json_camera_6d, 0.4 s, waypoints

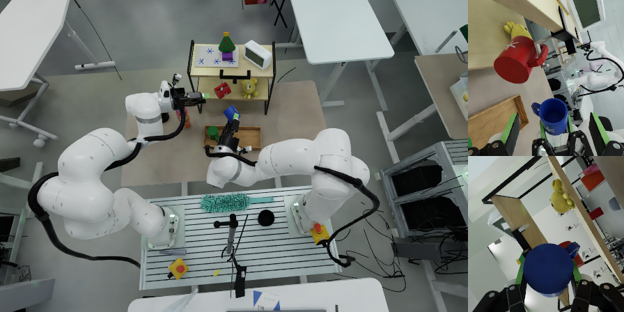R -5 -188 1066, 23 -92 32, -46 18 87, 60. L -123 -264 1031, 92 -17 34, 34 -4 -94, 80. Camera 1176, -2 -35 -93
{"right": {"position": [-0.005, -0.188, 1.066], "rotation": [0.859, 0.348, 0.375, -0.455, 0.185, 0.871], "gripper": 0.060}, "left": {"position": [-0.123, -0.264, 1.031], "rotation": [-0.175, -0.984, -0.020, 0.340, -0.041, -0.940], "gripper": 0.080}}

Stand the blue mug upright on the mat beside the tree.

{"right": {"position": [-0.002, -0.207, 1.025], "rotation": [0.987, 0.097, 0.132, -0.137, 0.045, 0.990], "gripper": 0.020}, "left": {"position": [-0.111, -0.264, 0.992], "rotation": [-0.183, -0.849, 0.495, 0.274, -0.527, -0.804], "gripper": 0.080}}
